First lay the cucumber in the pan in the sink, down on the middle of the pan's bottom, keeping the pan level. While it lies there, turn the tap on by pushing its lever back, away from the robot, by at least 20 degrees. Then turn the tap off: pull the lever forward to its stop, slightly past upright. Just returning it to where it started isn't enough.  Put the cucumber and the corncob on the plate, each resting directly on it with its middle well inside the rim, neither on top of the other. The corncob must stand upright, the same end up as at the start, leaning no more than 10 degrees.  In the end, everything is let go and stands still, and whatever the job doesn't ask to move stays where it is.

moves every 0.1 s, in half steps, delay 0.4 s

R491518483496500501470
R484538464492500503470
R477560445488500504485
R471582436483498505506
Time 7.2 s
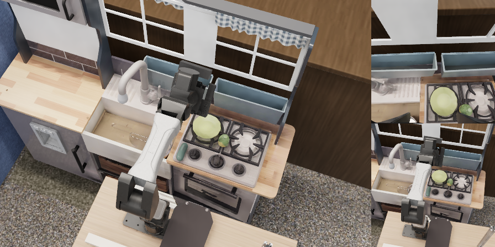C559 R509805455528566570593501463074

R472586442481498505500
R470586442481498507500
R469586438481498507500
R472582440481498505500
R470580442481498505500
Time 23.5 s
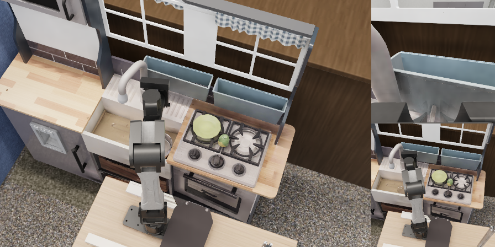C559 R481840494511519598599499489020

R501514504
R501520508
R501520508
R501510506
R499502504
R499494504504500499481
R499494504504500499481
R502494502504502499491
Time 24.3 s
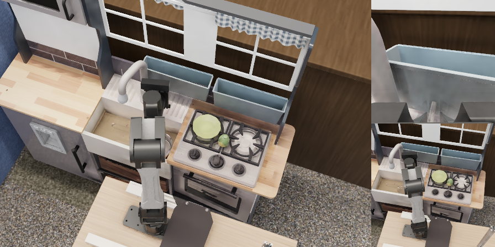C559 R481844494511520597599499489020

R505494503504502497491
R504494501504502497491
R501494494
R498494486
R498494486
R496492478
R498492474
R497492470
R496492466
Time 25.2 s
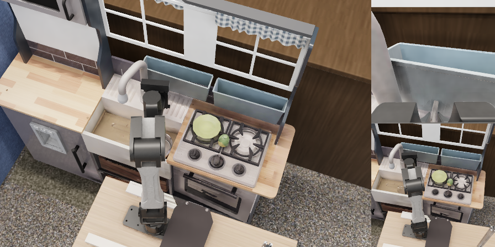C559 R480844494509520598600500490009

R494492463
R493494461
R494496466
R497498472
R498500474
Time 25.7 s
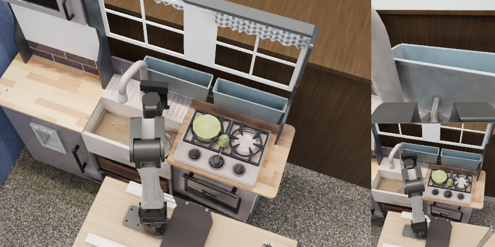C559 R480843493510518598600500490009

R498500476
R498500476
R498500476
R499500482
R502500489
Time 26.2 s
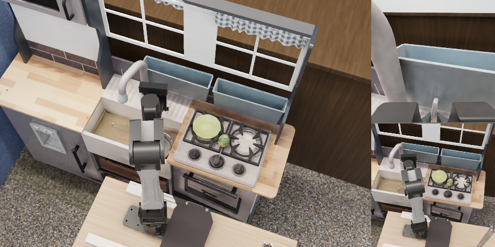C559 R479843492510518598599500490008

R503500493
R503500493
R503502493
R503500493
R503500493
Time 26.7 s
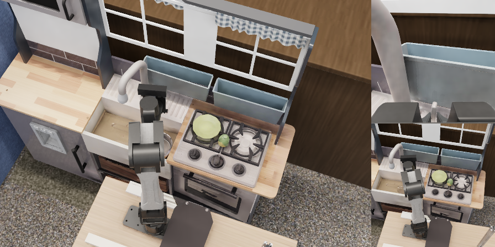C559 R479842489510518598600499490007

R503500493
R503502493
R503500493
R503500493
R503500493
R503500493498502500517
R503500493498502500517
R503500493498502500515
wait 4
R496500476500500502515
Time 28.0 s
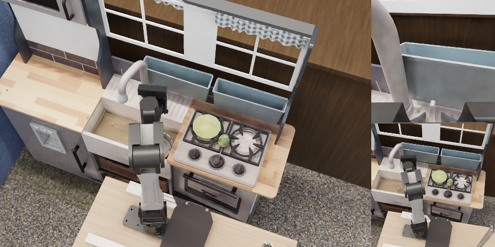C559 R479842489511518598599499489023

R494502450500500500515
R492508430487504504506
R494510428475506506500
R496508430469510509500
R496506430469514511500
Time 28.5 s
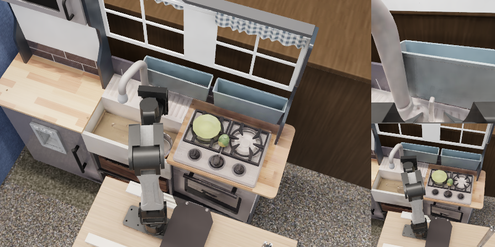C559 R479843486511520597599498489036

R496510428468514513500
R497510432468516513500
R498504438468516515500
R494496450474516514500
R491478483490512512500
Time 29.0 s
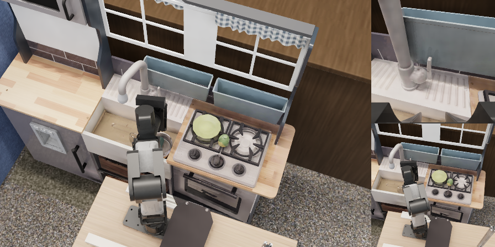C559 R478848467514545588599497486038

R489474496496510511500
R490480491491510510500
R492484489491510510500
R491480497495508509500
R493478505499506508500
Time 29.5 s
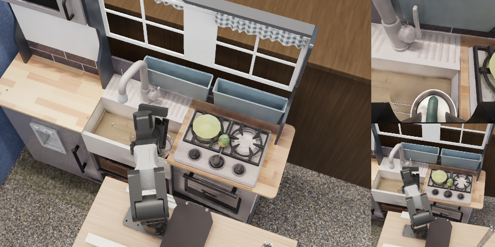C559 R479854449518568571598496479038

R491478510501506508500
R491480510499504508500
R491482508499504506500
R489480510499504506500
R489482508499504508500
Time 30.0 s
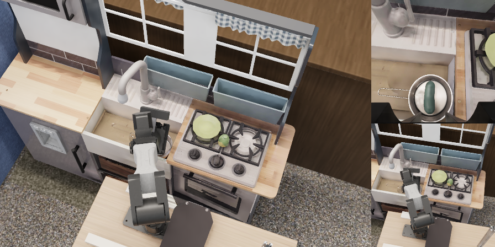C559 R479855443519576562597496475038

R490480514503502508500
R489480520505502507500
R489480522507500507500
R489480522507500505500
R489480522507500505500
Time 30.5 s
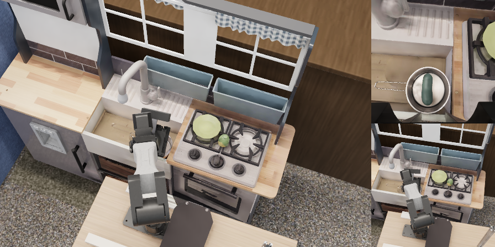C559 R479856439520580557596496473038

R489480522507500505500
R491484518505500505500
R491492510
R494500503
R498502500
hold
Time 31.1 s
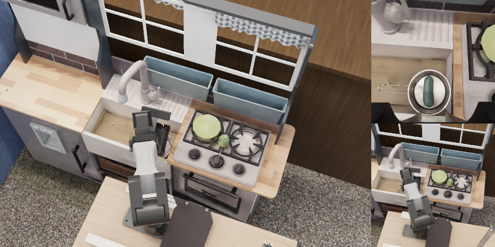C559 R478854441520579558596497472038

hold
hold
hold
R505518517
R508532535
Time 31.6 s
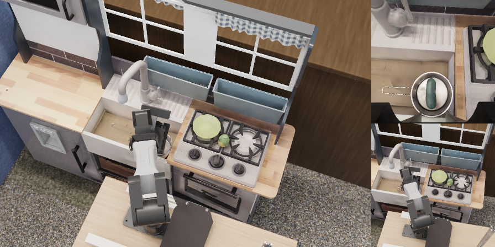C559 R478853442518578559596499472038

R511546543
R514546538
R514536526
R513530516
R511526516
R510520509
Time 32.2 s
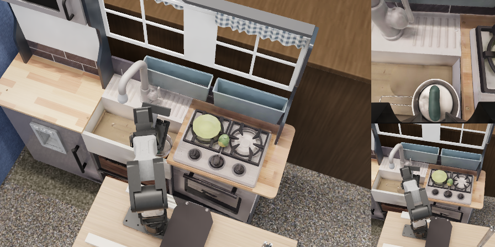C559 R477858448518579559596500472038

R511522502
R511520504
R510526500
R511522494
R511522490
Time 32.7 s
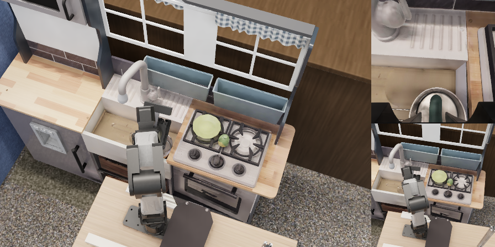C559 R478864452517579559596500472038

R511526490
R510530488
R512532484493500497500
R513528480493500497500
R512524478493500497500
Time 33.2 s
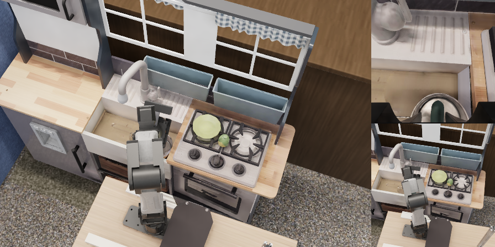C559 R478866454517578560596500472038

R512522478493500497500
R512522476493500497500
R512522476493500497500
R509518478494500499500
R504510487
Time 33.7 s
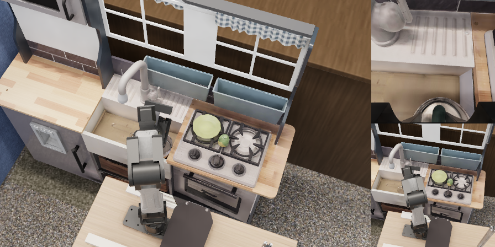C559 R478867455517577561596501472038

R501504496
hold
hold
hold
R500500500500500500474
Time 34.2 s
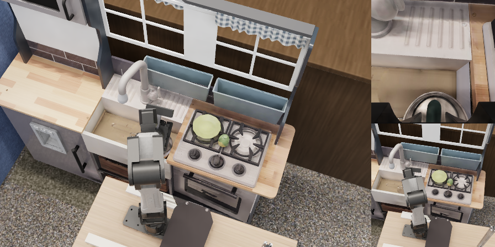C559 R479870453518579559596499472038

R500500500500500500474
R500500500500500500487
R500500500500500500494
R500500500500500500494
R500500500500500500494
R502490500504500497504
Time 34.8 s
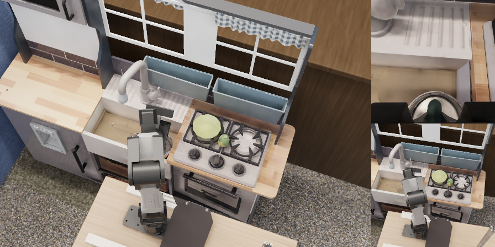C559 R479870452517579559596499472019

R504480501508500497500
R504464501513500496500
R503446504519500495500
R503430508523502494500
R505426507523502492500
R511414504515502491500
R515402504507502493500
R540386524506500497500
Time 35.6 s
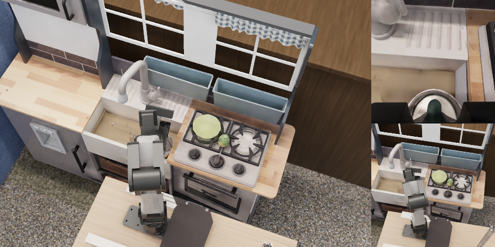C559 R480866452517576563596500473019

R561366553514498498500
R576396556512494500500
R573434549506486501500
R567464537498482502500
R564480534492480503500
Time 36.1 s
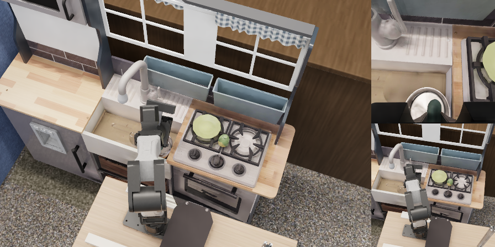C559 R485853451521575562596498471019

R565478538494480503500
R564474542498482502500
R542472534502484500500
R533478529502486500500
R531482527500486500500
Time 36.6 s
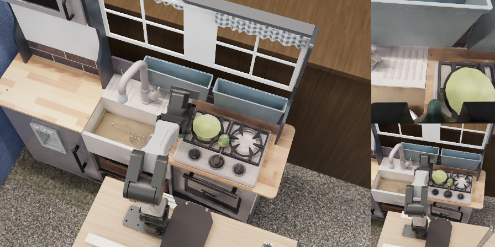C559 R502846457519577561596499472019

R535484529500490500500
R528482524502492498500
R518486521504494497500
R511490518506496497500
R509494519506496499500
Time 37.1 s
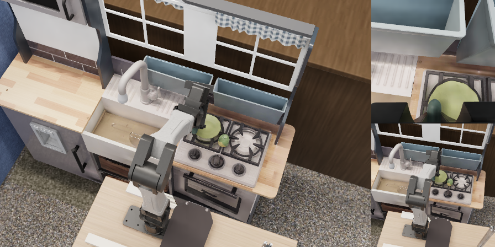C559 R512846460513580558597500478019

R509496517506498499500
R506502511
R504506510
R501508504
R498508500
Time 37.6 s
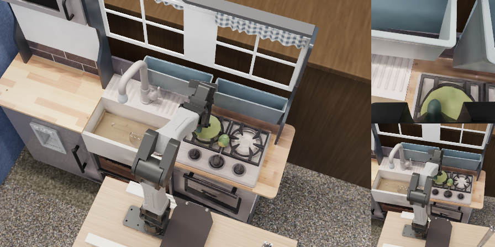C559 R515848462512580559598500480019

R498506498
hold
hold
hold
R500500500500500500515
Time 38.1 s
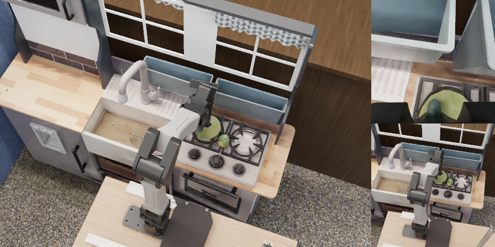C559 R515849463512579560598500480019

R498500500500500500515
R498500500500500500510
hold
hold
hold
hold
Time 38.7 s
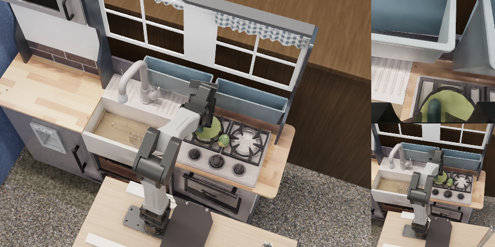C559 R515849463512579560598500480034

R499478494506500499500
R498454490514500498500
R510436476517494495500
R523418466523490494500
R538436451517482495500
R542460438510474498500
R544478434506466499500
R526478459508470497500
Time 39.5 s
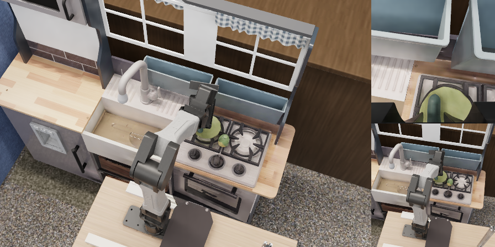C559 R516845461512576564598501481032

R527470469513466492500
R529466469513468492500
R539464465513470492500
R541460477514472489500
R534460494514476488500
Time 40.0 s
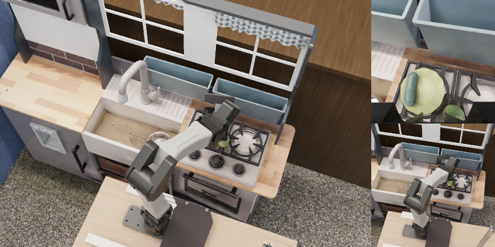C559 R526842448503575566599504490032

R530468497511478490524
R526470496509482492524
R530472495509486490511
R528472497509488490500
R526472498507488491500
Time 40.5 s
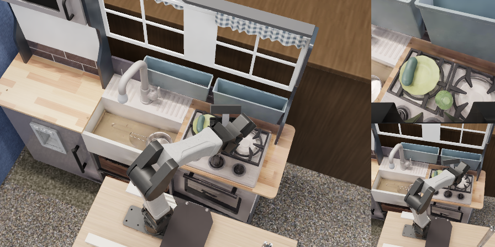C559 R530840440493573568600505504039

R526474498507490493500
R526474496507492493500
R524474498507492493500
R521474503505494493500
R517476507505496493500
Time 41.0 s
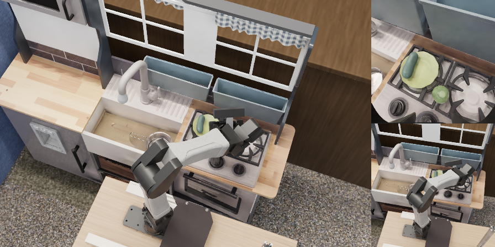C559 R533840437489572568599505512057

R515476508505498493500
R513478506503498493500
R513478506503500493500
R511482504
R506490501
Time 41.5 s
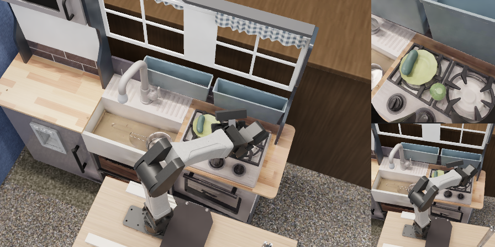C559 R534839436487571569599504515057

R504492499
R502494500
R500496500
hold
hold
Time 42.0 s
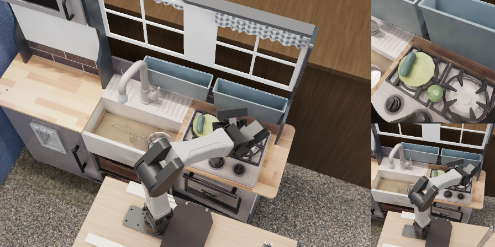C559 R536837436488571570599502515057

R497514517504500499500
R493528534506500501500
R488532526
R469552521498500514500
R469560521498500514500
R469560521498500514500
R468558513497500517500
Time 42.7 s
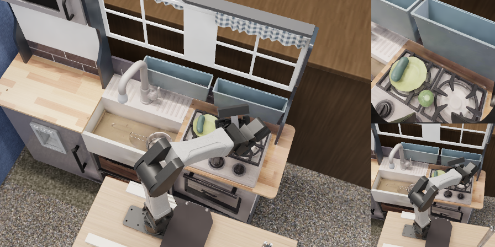C559 R539836440493568573599495515057

R471554511494500515500
R471550509494498513500
R472546505494498511500
R474544502494500511500
R476546504494500511500
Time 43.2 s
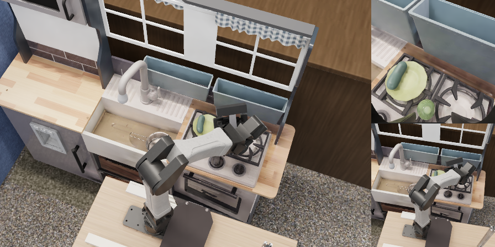C559 R539841445492566575599495514057

R474550504494500511500
R474552502494500511500
R475546498492500512500
R477540496491500510500
R477536496493500509500
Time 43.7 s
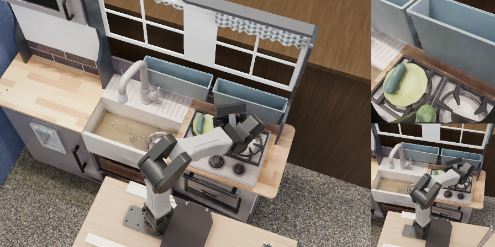C559 R538843447491565575599496515057

R479534493493500507500
R479534493493500507500
R479534493493500507500
R485528494493500507500
R493518495495500505500
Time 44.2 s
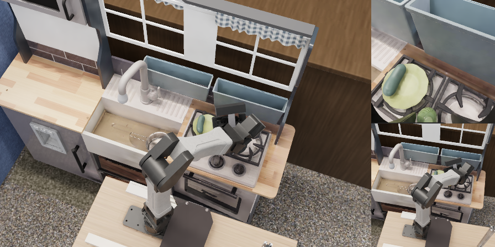C559 R537845448491565575599497515057

R497510496
R498504498
hold
hold
hold
